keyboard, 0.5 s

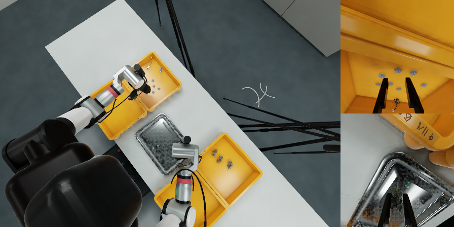R 61 961 -49, 12 99 -8, -33 -4 -94, 22. L -180 968 350, -5 100 -8, -86 0 51, 32. Camera 1019, 0 98 18, 100 0 0

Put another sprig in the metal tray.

R> a72 f29 w42 i1 e1 l3 x15
